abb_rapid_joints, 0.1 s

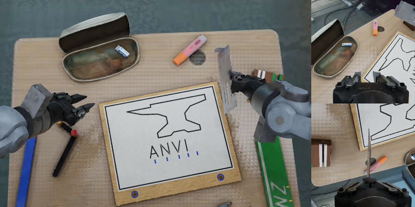R joints 4 34 -70 103 -66 0 -32, 536 -166 146, 62 25 -74, -1 95 31, 2. L joints -30 -24 102 -101 -78 9 6, 473 210 148, 42 -49 -77, -70 -71 7, 28. Camera 110 50 1324, 28 -1 -96, -4 -100 0
T_ROB_R: MoveAbsJ [3.6,33.8,-70.1,103.4,-66.5,0.1,-31.6], vmax, fine, tool0;
T_ROB_R: g_MoveTo 2.0;
T_ROB_L: MoveAbsJ [-30.3,-24.0,101.8,-101.3,-78.3,9.0,6.4], vmax, fine, tool0;
T_ROB_L: g_MoveTo 28.4;

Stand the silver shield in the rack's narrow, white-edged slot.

T_ROB_R: MoveAbsJ [2.9,34.0,-69.2,103.2,-67.0,-0.5,-38.1], vmax, fine, tool0;
T_ROB_R: g_MoveTo 0.0;
T_ROB_L: MoveAbsJ [-31.3,-22.0,102.4,-103.1,-81.3,14.2,3.7], vmax, fine, tool0;
T_ROB_L: g_MoveTo 32.4;
